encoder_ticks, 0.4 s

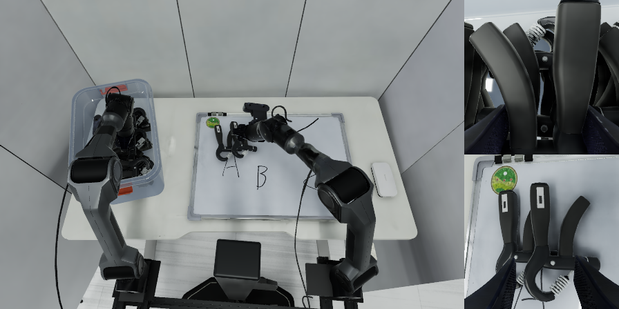R joints 35 118 -91 3 36 27, 438 -17 130, 43 33 -84, 13 -95 -30, 47. L joints 6 117 -93 16 67 -101, 416 400 114, 3 27 -96, 98 16 8, 56. Camera -89 6 961, 47 2 -88, 3 -100 -1
2444,3386,1014,2084,2454,2354,47,2121,3383,991,2234,2813,900,56

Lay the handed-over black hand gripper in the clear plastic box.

2444,3386,1014,2084,2454,2354,47,2121,3381,999,2245,2804,894,15
